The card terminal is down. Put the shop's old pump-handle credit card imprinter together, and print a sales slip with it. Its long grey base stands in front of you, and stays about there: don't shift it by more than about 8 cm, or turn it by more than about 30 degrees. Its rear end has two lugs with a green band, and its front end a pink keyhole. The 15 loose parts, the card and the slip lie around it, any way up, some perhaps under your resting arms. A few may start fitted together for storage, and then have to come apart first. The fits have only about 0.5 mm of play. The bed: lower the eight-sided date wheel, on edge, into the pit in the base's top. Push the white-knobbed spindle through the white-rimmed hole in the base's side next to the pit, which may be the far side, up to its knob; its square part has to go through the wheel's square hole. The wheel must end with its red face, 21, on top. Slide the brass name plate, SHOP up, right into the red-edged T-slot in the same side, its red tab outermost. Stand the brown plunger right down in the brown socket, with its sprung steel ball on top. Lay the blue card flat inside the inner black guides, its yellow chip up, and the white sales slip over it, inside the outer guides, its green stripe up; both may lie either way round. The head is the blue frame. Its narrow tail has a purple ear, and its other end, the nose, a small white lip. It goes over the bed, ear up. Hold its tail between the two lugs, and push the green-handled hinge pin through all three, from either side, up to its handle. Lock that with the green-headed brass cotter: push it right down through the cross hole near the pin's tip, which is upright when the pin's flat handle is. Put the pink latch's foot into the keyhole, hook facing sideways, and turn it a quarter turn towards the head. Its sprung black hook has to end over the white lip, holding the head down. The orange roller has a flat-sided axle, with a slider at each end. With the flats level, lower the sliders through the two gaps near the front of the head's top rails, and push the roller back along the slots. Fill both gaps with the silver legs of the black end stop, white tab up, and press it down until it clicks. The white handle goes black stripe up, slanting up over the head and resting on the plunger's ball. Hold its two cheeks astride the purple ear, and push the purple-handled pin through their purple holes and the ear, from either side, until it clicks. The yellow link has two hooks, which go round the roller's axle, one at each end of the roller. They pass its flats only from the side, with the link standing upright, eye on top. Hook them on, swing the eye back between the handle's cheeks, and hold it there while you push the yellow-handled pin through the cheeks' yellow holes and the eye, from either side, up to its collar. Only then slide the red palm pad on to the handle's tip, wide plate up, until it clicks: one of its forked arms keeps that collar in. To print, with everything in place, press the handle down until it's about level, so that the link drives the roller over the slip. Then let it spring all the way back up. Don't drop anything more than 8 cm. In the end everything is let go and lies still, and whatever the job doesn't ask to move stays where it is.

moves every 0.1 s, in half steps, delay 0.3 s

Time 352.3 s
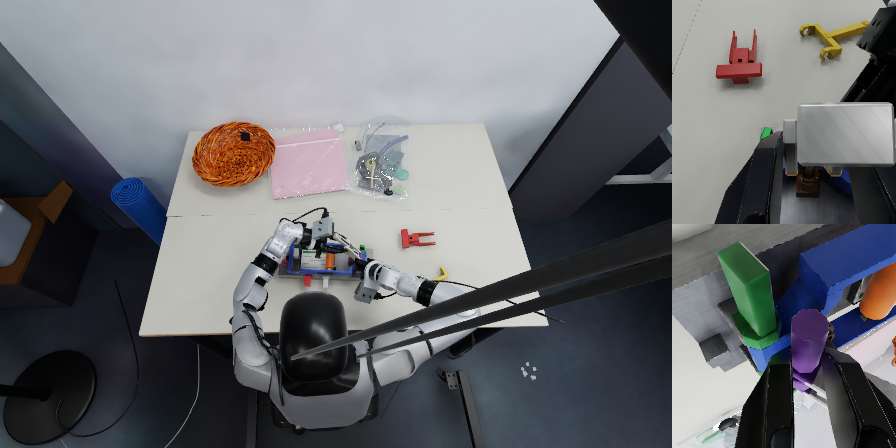C561 R512744352461575554413450507013e565694303 L504727358592538495495499400027e442711318

R501496504502502499509 L498500501499500498514
R501496504503502501505 L500500500499500498510
R501496504
hold
